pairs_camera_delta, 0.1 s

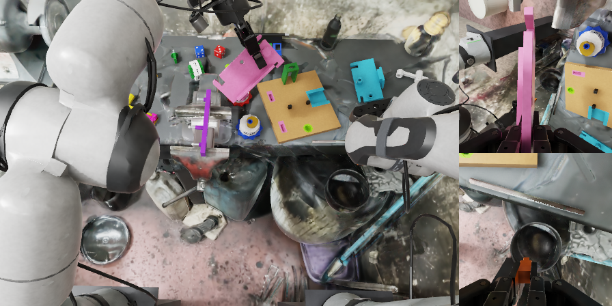R 380 21 916, 1 38 92, 96 -26 10, 17. L 73 -219 775, 49 73 47, -10 -49 87, 9. Camera 922, 1 -39 -92

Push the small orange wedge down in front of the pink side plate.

R: position x=+0 y=+0 z=+0 rotation rx=+0.0 ry=+0.0 rz=-0.1 grip=-17 | L: position x=+9 y=+3 z=+19 rotation rx=+6.6 ry=-0.6 rz=+10.1 grip=-9
